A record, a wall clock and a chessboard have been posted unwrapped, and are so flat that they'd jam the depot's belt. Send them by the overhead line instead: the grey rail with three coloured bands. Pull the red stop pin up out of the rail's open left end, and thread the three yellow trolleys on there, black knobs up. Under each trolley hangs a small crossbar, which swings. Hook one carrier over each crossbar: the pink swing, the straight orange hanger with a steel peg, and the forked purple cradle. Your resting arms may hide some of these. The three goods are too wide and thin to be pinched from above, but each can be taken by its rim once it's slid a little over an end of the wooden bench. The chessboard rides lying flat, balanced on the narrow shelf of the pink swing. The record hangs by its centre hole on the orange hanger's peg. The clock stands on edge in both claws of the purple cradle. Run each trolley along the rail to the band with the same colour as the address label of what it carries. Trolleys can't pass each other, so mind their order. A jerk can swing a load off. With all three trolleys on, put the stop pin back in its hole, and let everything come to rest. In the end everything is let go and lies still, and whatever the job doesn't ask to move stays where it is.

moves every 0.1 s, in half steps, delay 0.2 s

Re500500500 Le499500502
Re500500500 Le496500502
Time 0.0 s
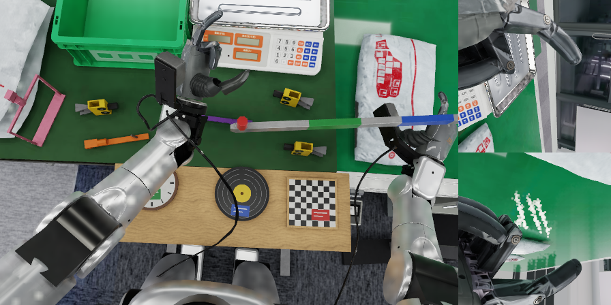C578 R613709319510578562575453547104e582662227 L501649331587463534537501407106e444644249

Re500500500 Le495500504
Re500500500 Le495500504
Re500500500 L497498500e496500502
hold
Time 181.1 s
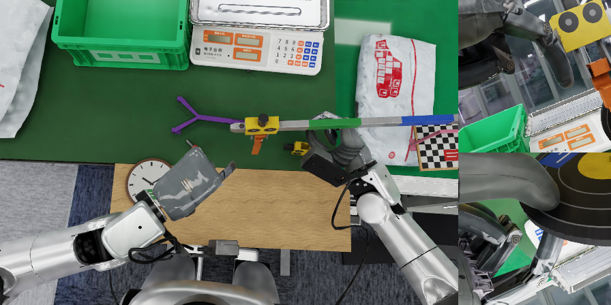C578 R540685302422553532523477595003e597662213 L495670274534579552434559453067e399658231

R467504506501492496500 L494534508
R469508502495490497500 L498532506
R472506502495490497500 L498532503500500503500
R477504501497492498500 L499528502
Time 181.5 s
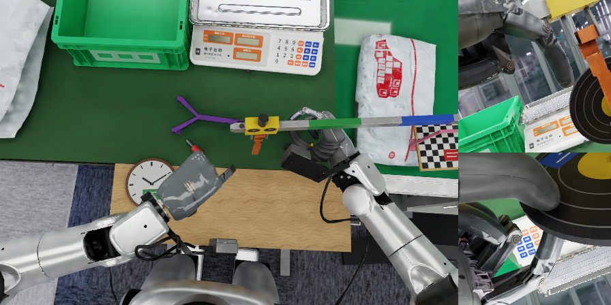C578 R532687304423558527514474596003e593662218 L495678275533579551434558453067e398658231

R480504500497494498500 L500522500
R483504500 L500518500
R486502502498496499500 L500516500
R487502501498496499500 L500516500
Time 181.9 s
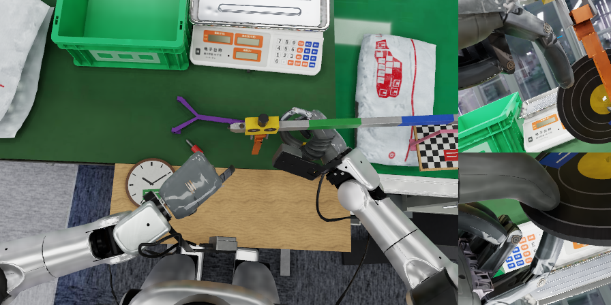C578 R528688304423560522509477597003e592662220 L495683275532579552433558453067e398658230

R487500501498496499500 L501516498
R486502500498494499500 L501514498
R490502500 L501510498
R494498501 L498506499
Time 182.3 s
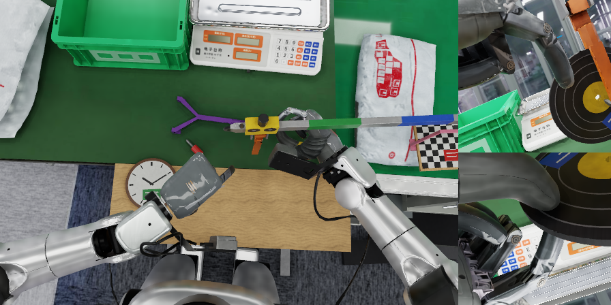C578 R526689304423561518506478597003e591662221 L495686276532579552433558453067e399659230

hold
hold
hold
hold
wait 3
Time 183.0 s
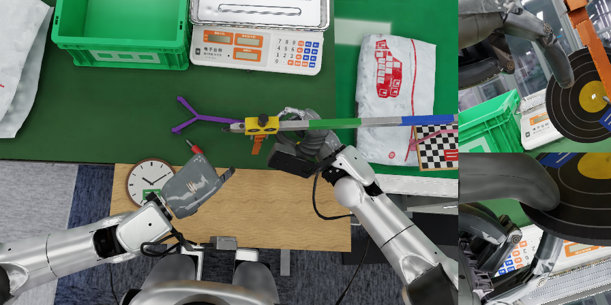C578 R525689304423561518505479598003e590662222 L495686275533579551433558453067e399659230

hold
R502500494496502499500
R504500491494504498500
R510504490494506498500
R511504488494504498500
R509504487494504498500
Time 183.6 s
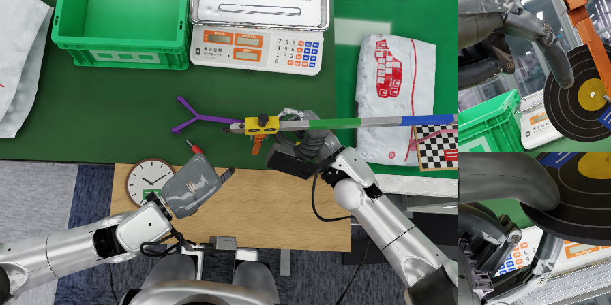C578 R525689303424562517506481598003e591662221 L495687275532579551433558453067e399659230

R508504489
R507506487
R505506489
R505506489
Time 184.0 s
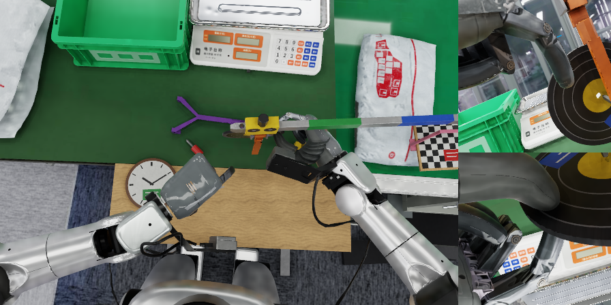C578 R525689301424563517508483598003e593662219 L495687275532579551433558453067e399659230

R505504489
R505506486497500500500
R504506491
R505506489496502499500
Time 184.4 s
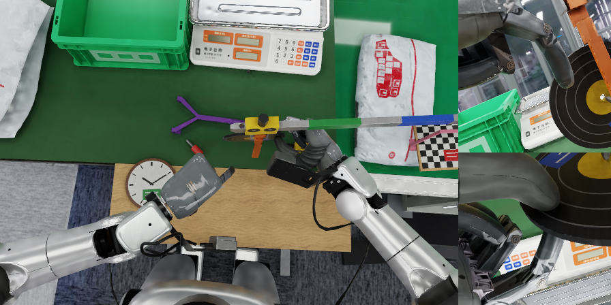C578 R526689299424563517508483598003e594662217 L495687275532579551433558453067e399659230

R504504488493502500500
R504506488493500500500
R505506489
R504506488494502498500
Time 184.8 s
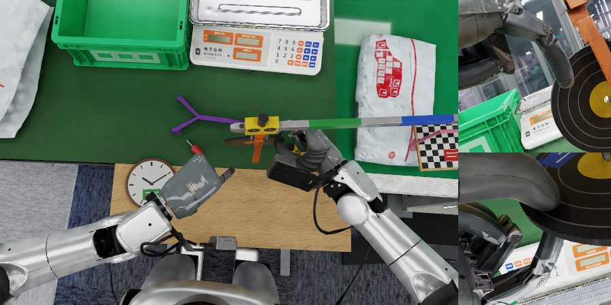C578 R526689297424563515508486599003e595662216 L495687275532579551433558453067e399659230

R504506491494502498500
R505504493
R505504496
R504504498
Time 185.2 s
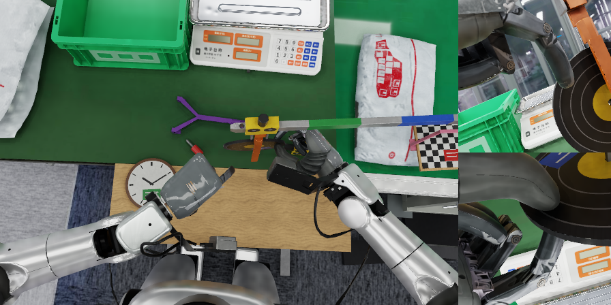C578 R526690295424564513508489599003e596662215 L495687275532579551433558453067e399659230

R503504500
R503502500
R503502500
hold
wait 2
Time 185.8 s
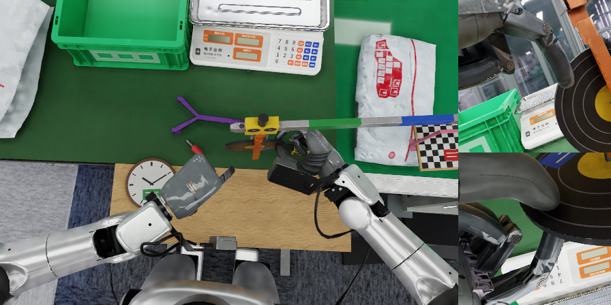C578 R526690295425564513508489599003e597662214 L495687275532579551433558453067e399659230

hold
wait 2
R503500500
R504500498
R502500497
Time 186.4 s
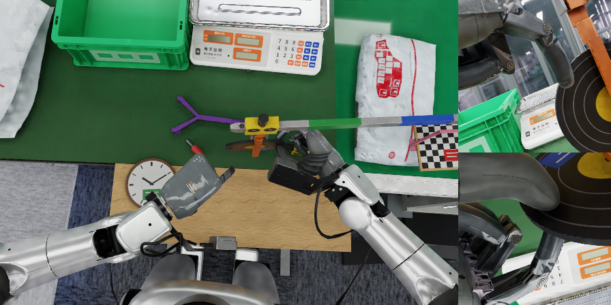C578 R526690295425564513508490599003e597662214 L495687275532579551433558453067e399659230

hold
hold
hold
hold
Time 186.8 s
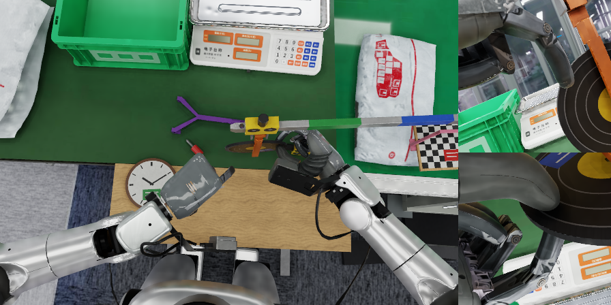C578 R527690294425564513508490599003e597662214 L495687275532579551433558453067e399659230

R502498501502500501525
R502498501502500501525
R502500501500500500516
hold
hold
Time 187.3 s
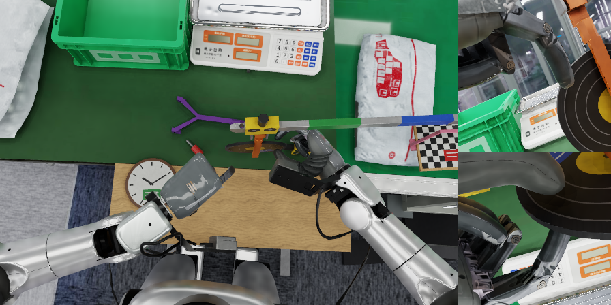C578 R527690294424564513508489599020e597662214 L495687275532579551433558453067e399659230

hold
hold
hold
hold
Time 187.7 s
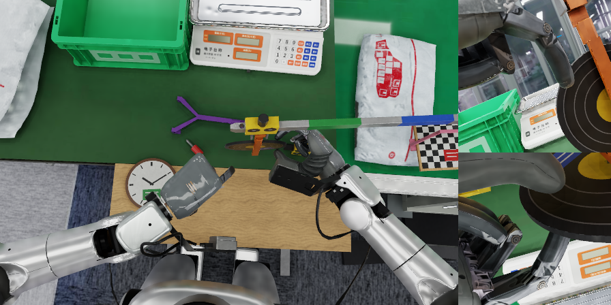C578 R527690294424564513508489599020e597662214 L495687275532579551433558453067e399659230

hold
hold
hold
hold
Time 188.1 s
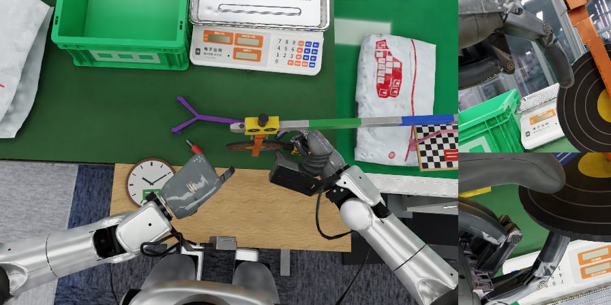C578 R527690294424564513508489599020e597662214 L495687275532579551433558453067e399659230

hold
hold
hold
hold
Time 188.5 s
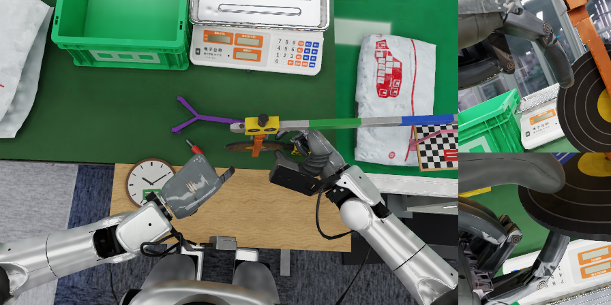C578 R527690294424564513508489599021e597662214 L495687275532579551433558453067e399659230

hold
hold
hold
hold
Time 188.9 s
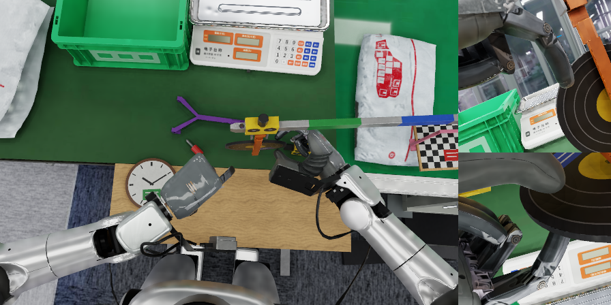C578 R527690294424564513508489599021e597662214 L495687275532579551433558453067e399659230

hold
hold
hold
hold
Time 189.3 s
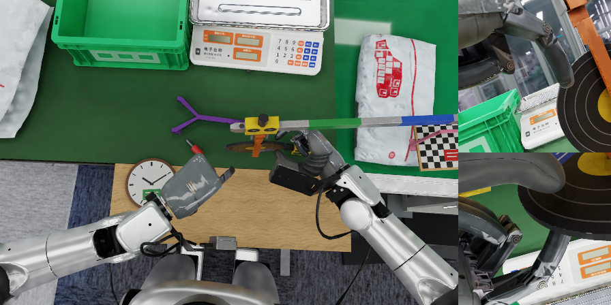C578 R527690294424564513508489599021e597662214 L495687275532579551433558453067e399659230

hold
hold
hold
hold
hold
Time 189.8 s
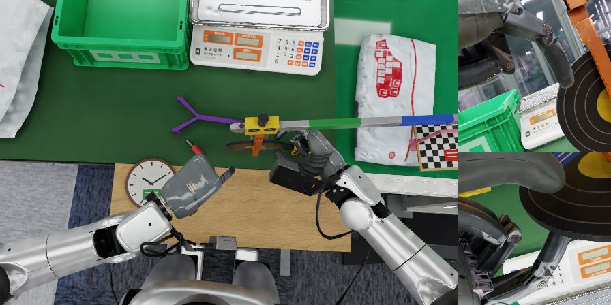C578 R527690294424564513508489599021e597662214 L495687275532579551433558453067e399659230

hold
hold
hold
hold
hold
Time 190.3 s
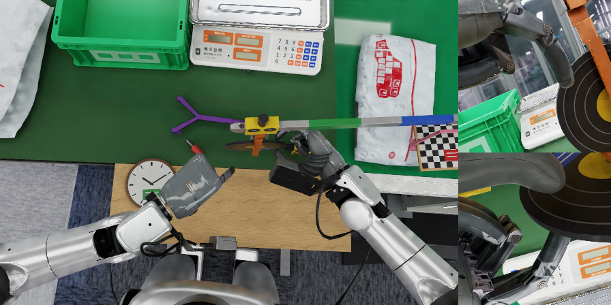C578 R527690294424564513508489599021e598662214 L495687275532579551433558453067e399659230

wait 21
R517486497
R533472494
R549460490
R553456484
R518460468503502492500
R478470452507502487500
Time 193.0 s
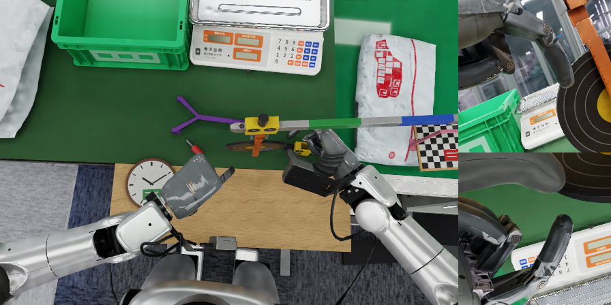C578 R533684293424564513508489599021e603659211 L495687275532579551433558453067e399659230

R455472439508500489500
R472484460505500493500
R459466461509498487496
R438444453517498476500
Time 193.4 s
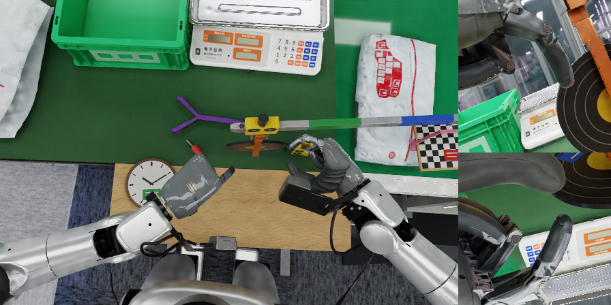C578 R531677285429569517508484598021e608657207 L495687275532579551433558453067e399659230

R429412459521494474491
R439396479521496474492
R451380500520498475493e460512553
R459376510519498477500e414540542
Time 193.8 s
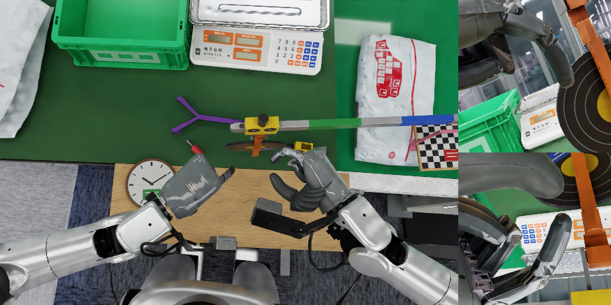C578 R520666277443579524503473596014e606658209 L495687275532579551433558453067e399659230

R459384537518502481493
R454398553514504483500
R459438557509504491500
R468470548507502500500
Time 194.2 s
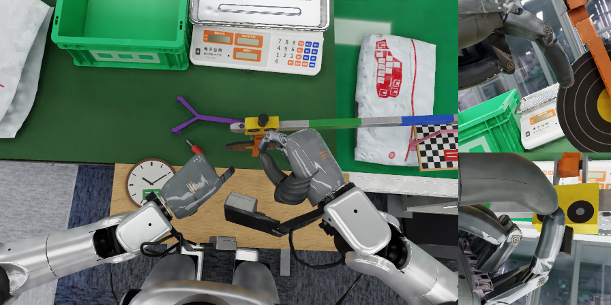C578 R513645282461585534496462592000e591663219 L495687275532579551433558453067e399659230

R482496539e458502514
R486498530502500497500e455506505
R488500516
R493506507
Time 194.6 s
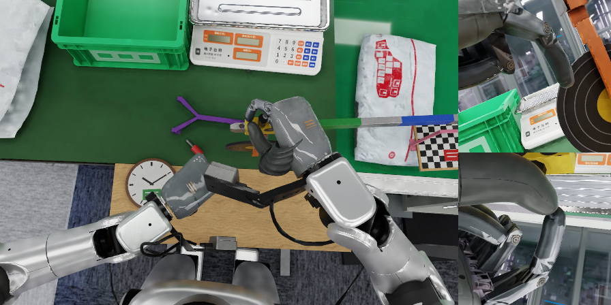C578 R508639292464585538496458590000e577664226 L495687275532579551433558453067e399659230

R499512504e481512482
R499518502e477516477
R496518499
R497514500
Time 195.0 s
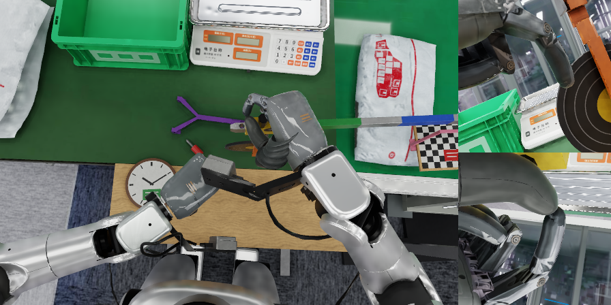C578 R507641294465585539496457590000e573665225 L495687275532579551433558453067e399659230

R499512502
R500514503e486510482
R499512502e480510483
R497506498
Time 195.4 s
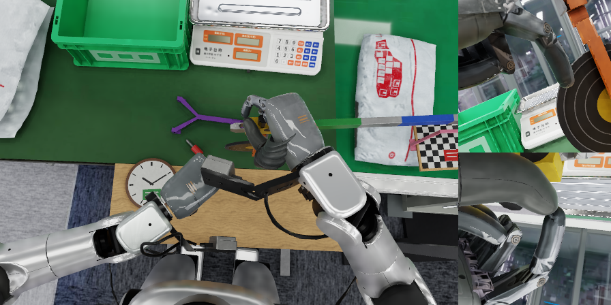C578 R507643294465585539496457590000e571666223 L495687275532579551433558453067e399659230

hold
hold
hold
R501500498
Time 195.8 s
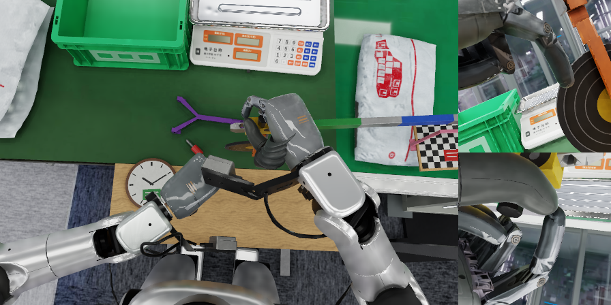C578 R507645294464585538496458591000e570667221 L495687275532579551433558453067e399659230

R506500499500500503500
R517500500
R527502500
R539502501
R546502501e524502487
R558502505e532500486
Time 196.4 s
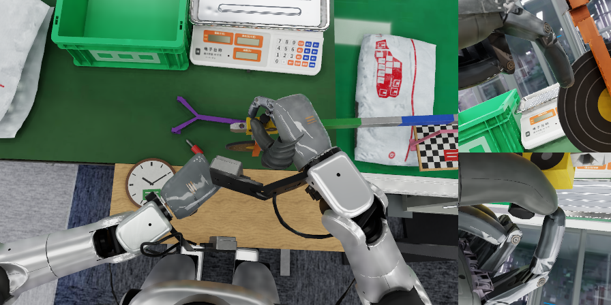C578 R511645294463585538496458591000e572668220 L495687275532579551433558453067e399659230

R564502504
R572502502
R576504503
R554504504
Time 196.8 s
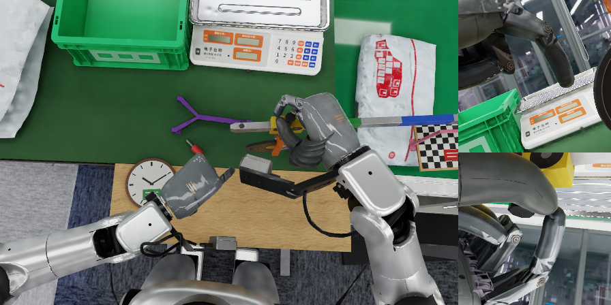C578 R522644295463585538496458591000e579668218 L495687275532579551433558453068e399659230

R554504504
R565502502
R556504504
R556504504
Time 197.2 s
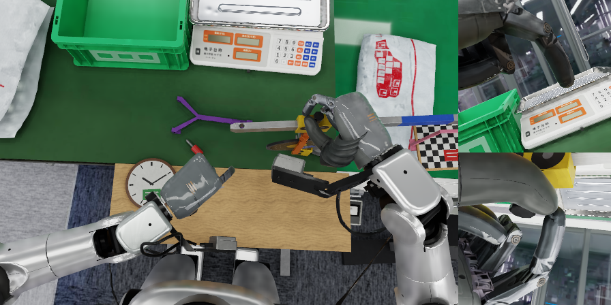C578 R534644295462584538496457590000e587666215 L495687275532579551433558453068e399659230

R565502502
R558504505
R556504504
R566502503
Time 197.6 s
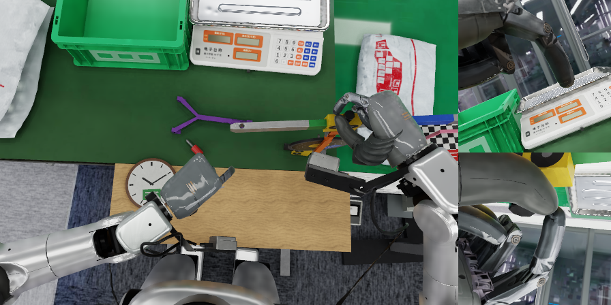C578 R545644295463585538496457590000e595664212 L495687275532579551433558453068e399659230

R556504504
R555504502500506497500
R565502502500510500500
R554504504498508499500
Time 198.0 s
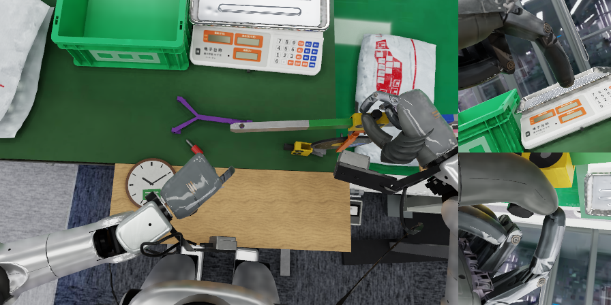C578 R556644296463585539497457590000e601661209 L495687275532579551433558453068e399659230

R548506502498508499500
R558502502500508500500
R560502501500508500500
R552502503498508499500
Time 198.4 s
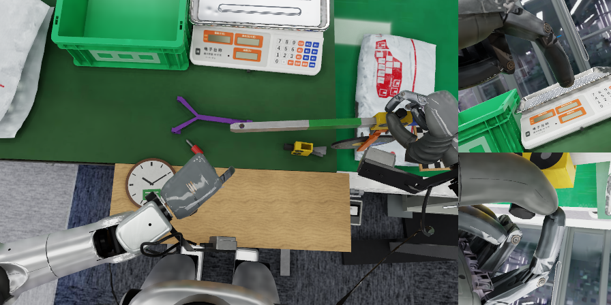C578 R567644296466585541502457590000e605659205 L495687275532579551433558453068e399659230

R540502502498506499500
R533502502
R522502501500504500500
R514502500
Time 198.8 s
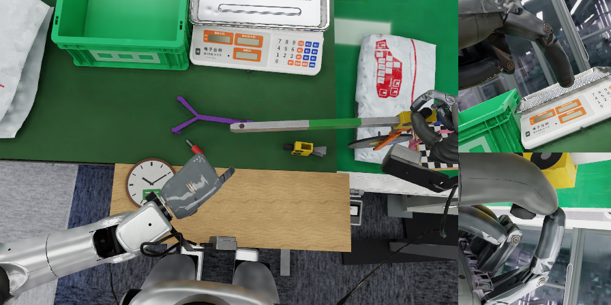C578 R576645297467585542506458590000e608658203 L495687275532579551433558453068e399659230

R507500500
hold
R494490501
R486480500
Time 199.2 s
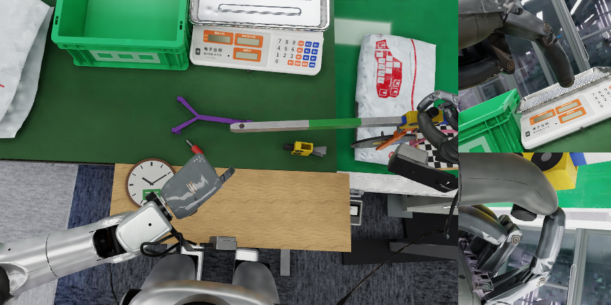C578 R579645297468585542507458590000e609657202 L495687275532579551433558453068e399659230

R479456488
R480440476
R490456486
R497482498
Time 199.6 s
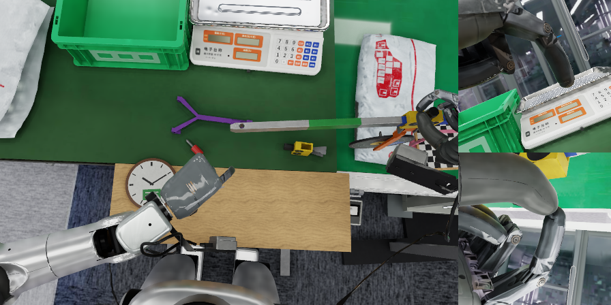C578 R576640295468585541507459591000e608657204 L495687275532579551433558453068e399659230

hold
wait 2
R497516476493504495514
R495534452486510492506
R492544443483510493500
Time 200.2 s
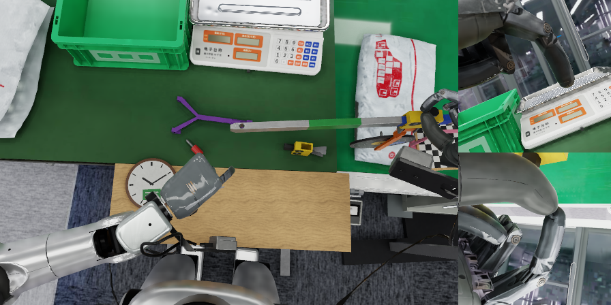C578 R575636293469585542507458591001e608657204 L495687275532579551433558453068e399659230

R479552453483510493508
R471558462485508494509
R463560466485506494505e485512462
R478540479491504496500e501500474
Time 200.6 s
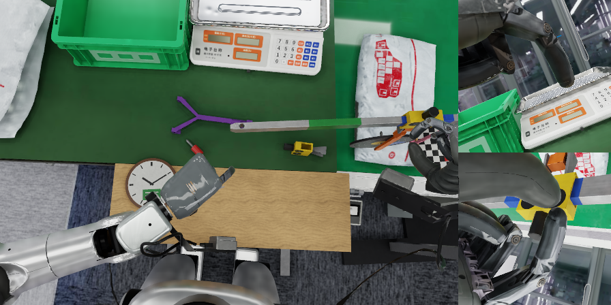C578 R573645284477591534512468594006e606660197 L495687275532579551433558453068e399659230

R477540484491504496513
R473554483487508493513
R459564478485506494507
R473540486490504497500e487508491
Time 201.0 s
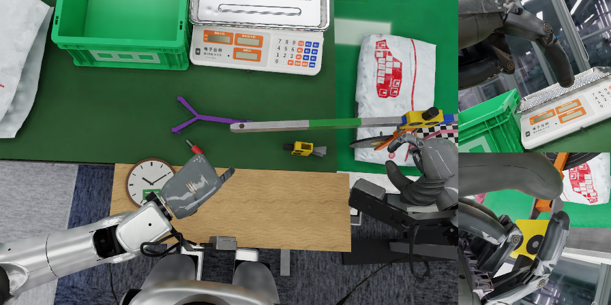C578 R568654280483594528516474595015e603662192 L495687275532579551433558453068e399659230

R476540495490504497513
R473554503487506493513
R464564502485506494507
R477538501492504497500
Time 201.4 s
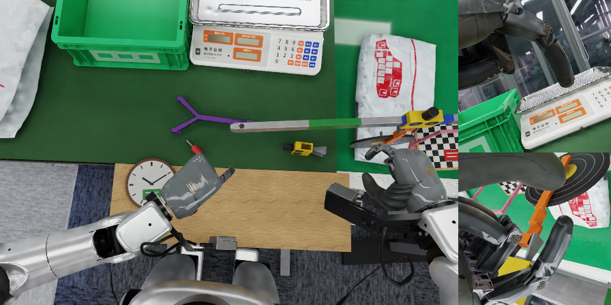C578 R562664278487597521519482596025e599665191 L495687275532579551433558453068e399659230

R476538510492504497511
R474554519489506495511e452520515
R465562522488506496506e441524517
R473536513493504500500
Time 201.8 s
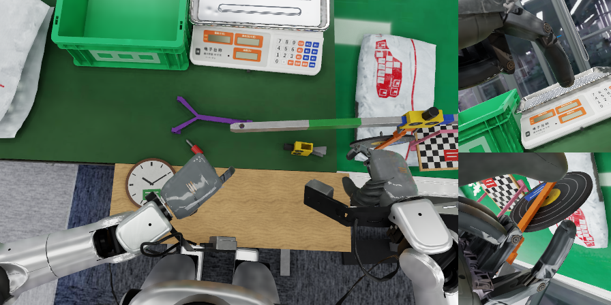C578 R557674279492599514522488597034e593668192 L495687275532579551433558453068e399659230

R476534517496502499505
R473548527493504495505
R466560530491504496500e449512523
R478534521e455510512
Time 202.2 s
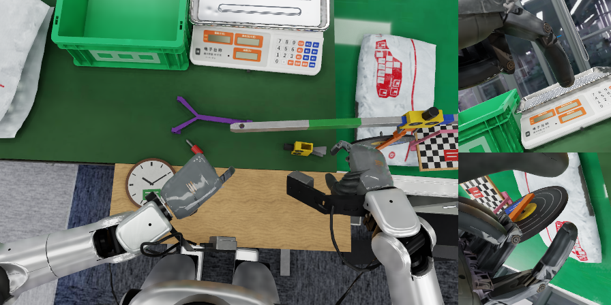C578 R552684283495599509525493597038e585671195 L495687275532579551433558453068e399659230

R473532520497502500500
R470546528495504497500
R466552530494504498500
R477532523
